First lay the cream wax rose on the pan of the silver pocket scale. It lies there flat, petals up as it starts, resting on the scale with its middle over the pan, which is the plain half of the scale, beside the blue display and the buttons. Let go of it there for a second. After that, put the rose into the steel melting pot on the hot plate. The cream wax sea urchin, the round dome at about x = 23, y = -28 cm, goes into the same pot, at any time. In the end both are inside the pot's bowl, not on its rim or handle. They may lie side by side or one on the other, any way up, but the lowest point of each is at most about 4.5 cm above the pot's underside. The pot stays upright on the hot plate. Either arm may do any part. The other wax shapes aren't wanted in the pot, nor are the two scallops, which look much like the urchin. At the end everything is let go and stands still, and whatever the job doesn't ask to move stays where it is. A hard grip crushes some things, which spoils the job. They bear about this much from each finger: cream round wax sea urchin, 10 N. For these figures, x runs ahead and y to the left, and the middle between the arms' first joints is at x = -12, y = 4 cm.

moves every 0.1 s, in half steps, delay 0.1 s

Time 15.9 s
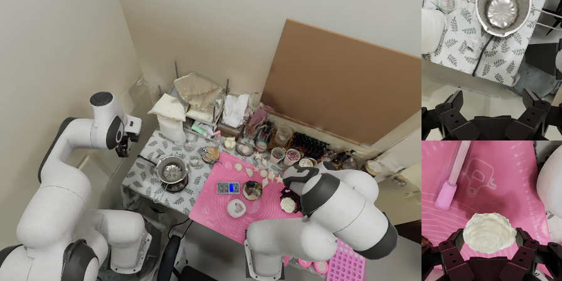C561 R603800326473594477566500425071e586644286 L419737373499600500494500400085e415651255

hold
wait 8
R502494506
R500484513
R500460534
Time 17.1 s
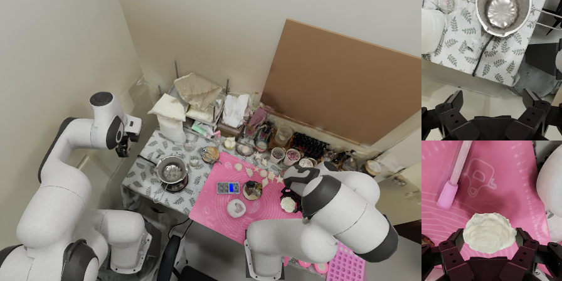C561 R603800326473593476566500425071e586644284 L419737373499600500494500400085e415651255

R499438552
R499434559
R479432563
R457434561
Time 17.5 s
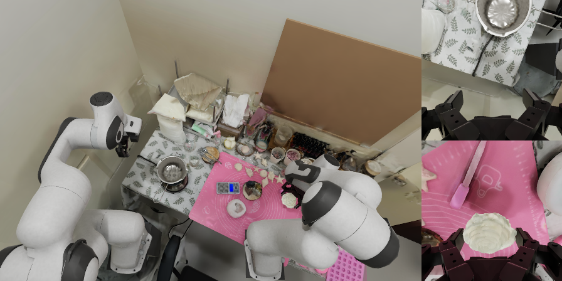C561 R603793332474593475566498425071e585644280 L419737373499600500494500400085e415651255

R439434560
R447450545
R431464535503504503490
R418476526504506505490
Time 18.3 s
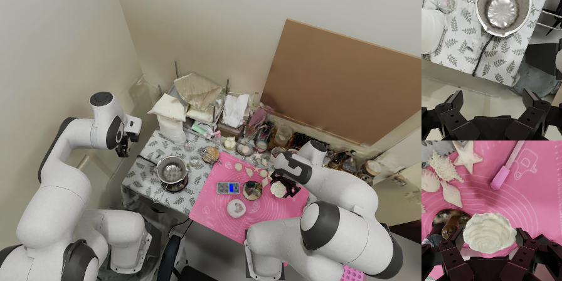C561 R586785341475593474566497425071e584644273 L419737373499600500494500400085e415651255

R395492531506506505490
R412494528505504503490
R412496526507504502490
R407498525507506502490
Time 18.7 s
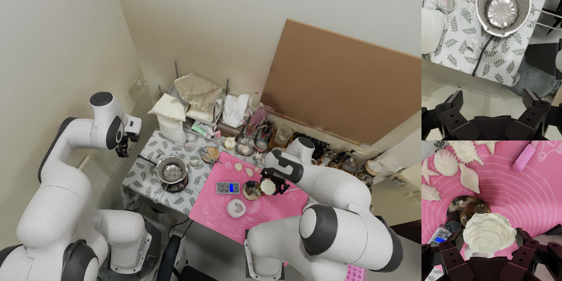C561 R574784344474593474565497424071e584644274 L419737373499600500494500400085e415651255

R397500526507506502490
R414500519505504503490
R413500515504504501490
R412502514504506501490
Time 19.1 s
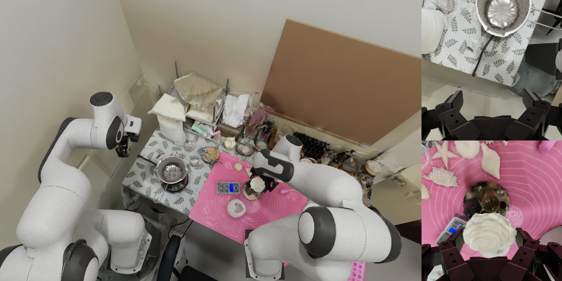C561 R562784346473593475565498424071e584644275 L419737373499600500494500400085e415651255

R402504513504506501490
R417506510502506501490
R416506504
R413506501
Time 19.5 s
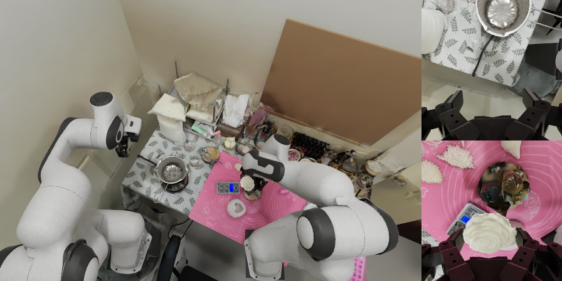C561 R549783347473593476564499423071e583643277 L419737373499600500494500400085e415651255

R404506499502506501490
R419506501
R418512506
R415518510504506499490
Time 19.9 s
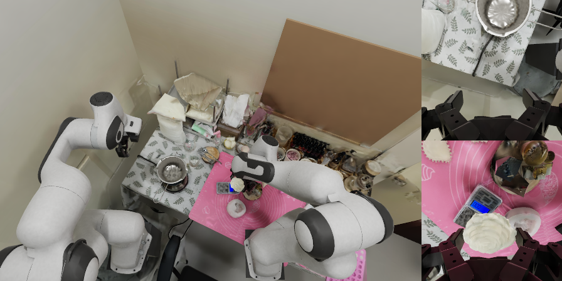C561 R538784346472593476563499422071e581643280 L419737373499600500494500400085e415651255

R411522516504506499490
R420548518
R434572517
R459568516
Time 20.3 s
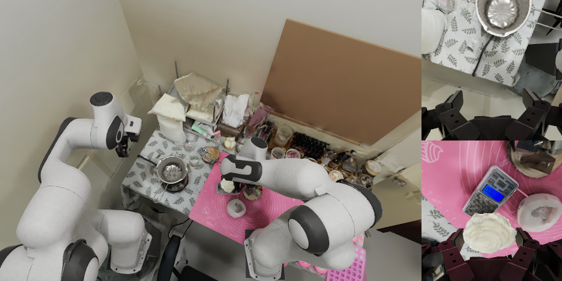C561 R526787346470593478560500420071e575643287 L419737373499600500494500400085e415651255

R480576516
R491578519
R495566518
R497558518
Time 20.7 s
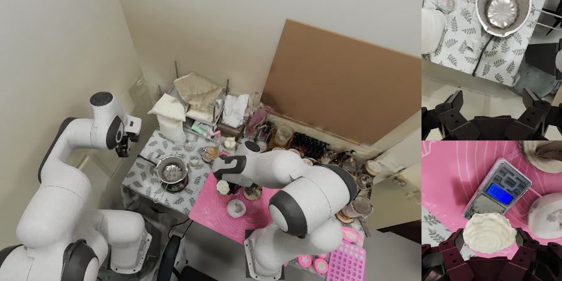C561 R524797346471593477560499420071e565644297 L419737373499600500494500400085e415651255

R496546516
R494536514
R492526515
R493518512
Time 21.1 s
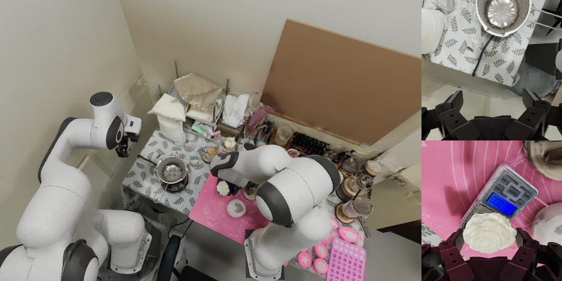C561 R524802346472593477560498420071e559646302 L419737373499600500494500400085e415651255

R493512512
R493508511
R493506511504498501514
R493506511504498501514
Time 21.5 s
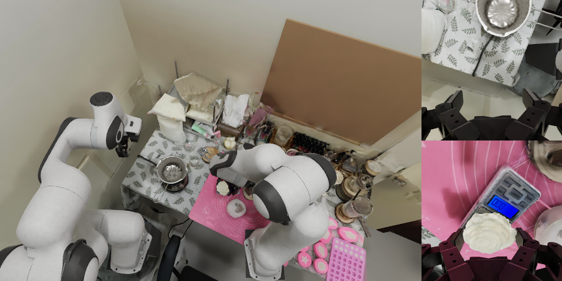C561 R524802347472593477560498420071e558646303 L419737373499600500494500400085e415651255

R496506507504498501514
R497506505502498499507
R501504502
hold
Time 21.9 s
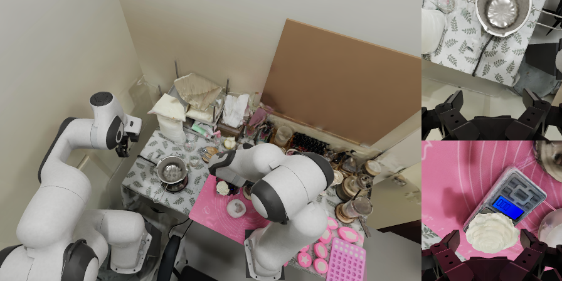C561 R523803348472593478561500421085e557647304 L419737373499600500494500400085e415651255

hold
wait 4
R500488500 L512504497
R500476500 L522508496500496500500
R500448500 L549516488500492500500
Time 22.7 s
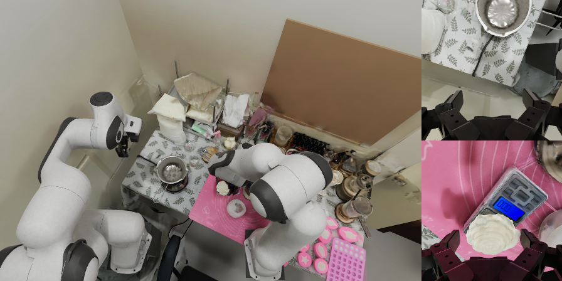C561 R523803348473594478562499421085e558646303 L419737373499600500494500400085e415651255

R499420498 L576526482500488500500
R498416494499506504500 L576526482500488500500
R512416490499510504500 L582530480502486499500
R526422488499512502500 L584530481504484499500
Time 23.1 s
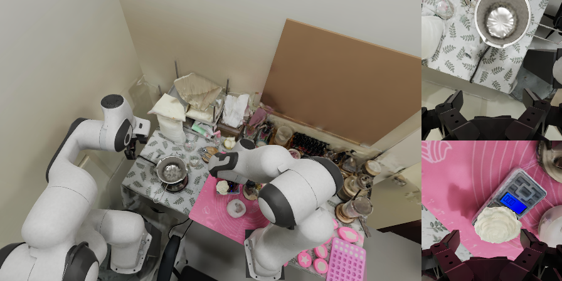C561 R522795351474594479562500422085e563644298 L429740371498600498499498400085e416651255

R538428489498514501500 L590534480504482499500
R533442486498514501500 L570528483504486499500
R547458490499520496465 L572528483504486499500
R559472495498524492465 L576530484503484497500
